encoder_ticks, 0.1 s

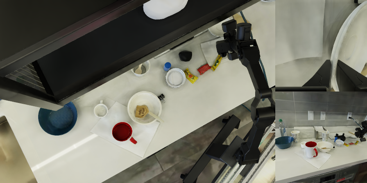R joints -45 128 106 -31 -3 -103, 415 -400 37, 47 -38 -80, 71 -38 59, 4. Camera 466 217 1358, 8 -11 -99, -78 -62 0
1538,3503,3249,1698,2010,871,4

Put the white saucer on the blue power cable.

1538,3511,3255,1694,2015,872,0
